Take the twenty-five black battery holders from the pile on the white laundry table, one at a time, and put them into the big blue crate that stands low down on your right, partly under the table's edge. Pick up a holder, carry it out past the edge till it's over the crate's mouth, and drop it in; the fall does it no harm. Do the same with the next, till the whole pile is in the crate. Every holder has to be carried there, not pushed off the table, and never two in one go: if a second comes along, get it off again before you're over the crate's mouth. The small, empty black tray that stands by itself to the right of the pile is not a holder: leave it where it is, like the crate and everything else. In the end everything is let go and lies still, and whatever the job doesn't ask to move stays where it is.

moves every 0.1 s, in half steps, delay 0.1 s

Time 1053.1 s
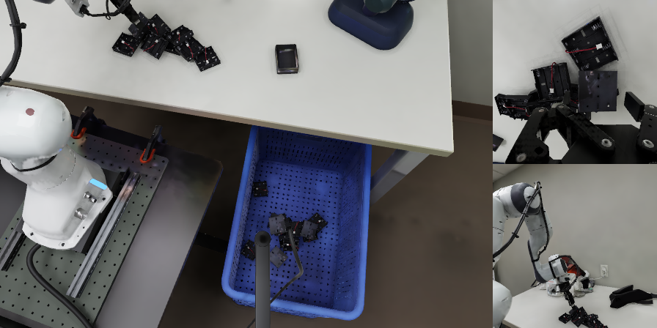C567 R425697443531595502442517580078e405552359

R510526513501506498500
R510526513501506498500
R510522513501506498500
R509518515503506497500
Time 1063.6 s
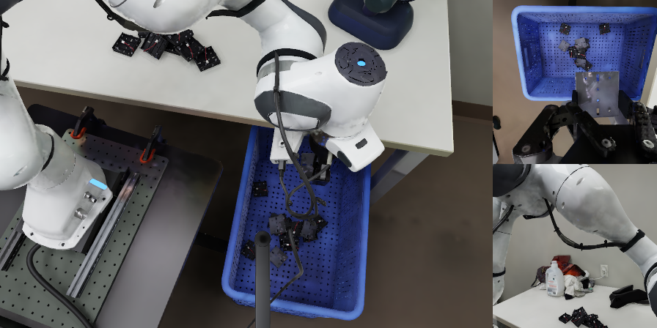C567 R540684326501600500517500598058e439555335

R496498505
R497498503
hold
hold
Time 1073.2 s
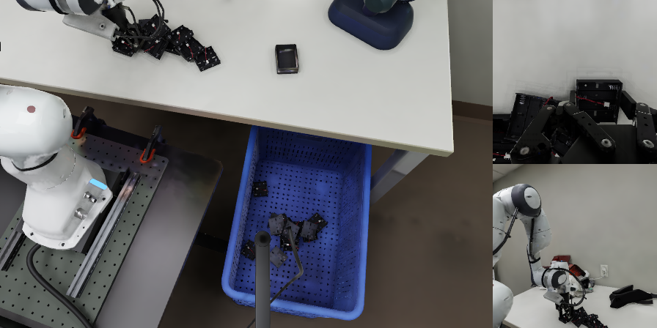C567 R415708430500600500407500537061e405553360

R500500500500500500460
R500500500500500500460
R500500500500500500460
hold
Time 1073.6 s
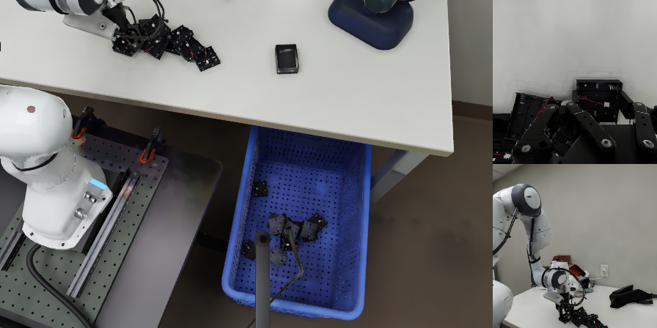C567 R415708430500600500407500537058e405552359

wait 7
R500470500
R500442500
R500414497
R499392494
R499390489
R499396486
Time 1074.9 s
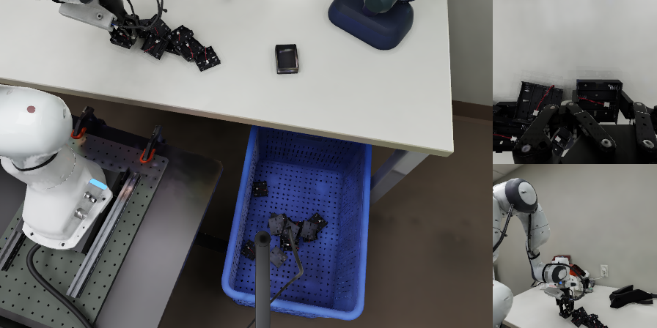C567 R415700432500600501407499537058e404550354

R498426483
R498454480
R498476480
R497488479
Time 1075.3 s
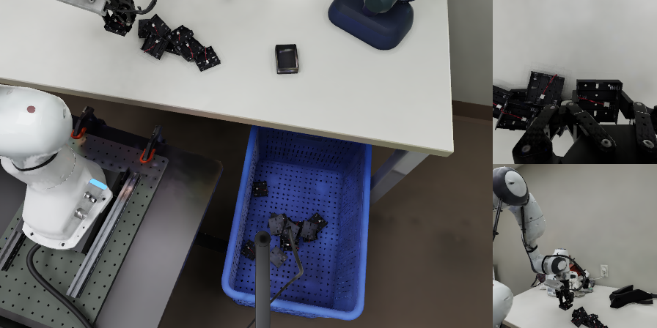C567 R415690432499600501407499537058e403547345

R497492479
R498492480
R498490483
R499490489
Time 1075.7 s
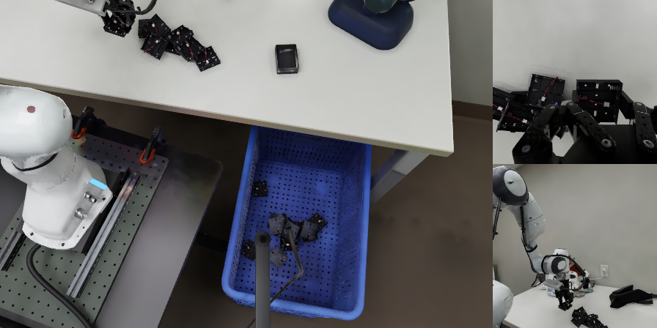C567 R415690431499600500407499537058e403547344

R501492493
R501496496
hold
hold
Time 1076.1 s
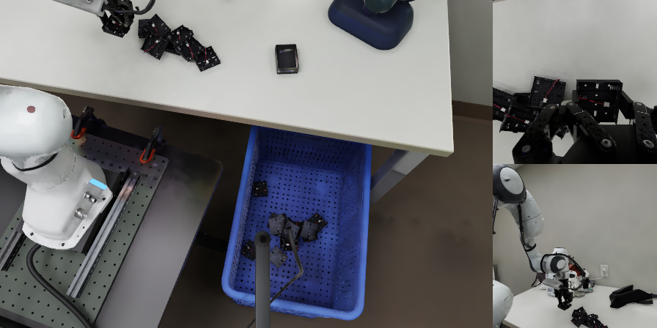C567 R415689430499600500407499537058e403546342

hold
R502502504
R502502504
R500502503
R500502503
R500502503
R500502503
R500502503
R500502503
R500502503
R500502503
R499502504
R499502504
R519502505500504500490e504502508
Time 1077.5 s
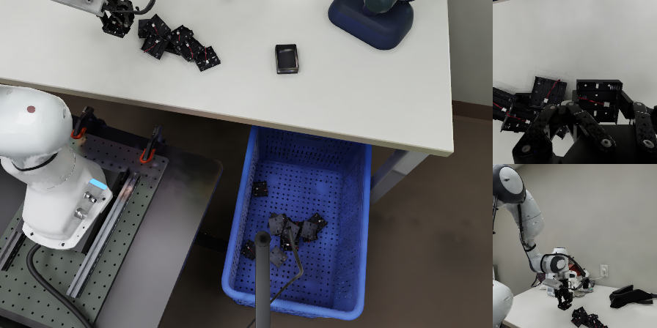C567 R415689429500600500407500537058e403546342

R579500505499514502490e517504514
R665500498499530502490e535508524
R766500473499546504490e558514530
R723502471498534506490e551512526
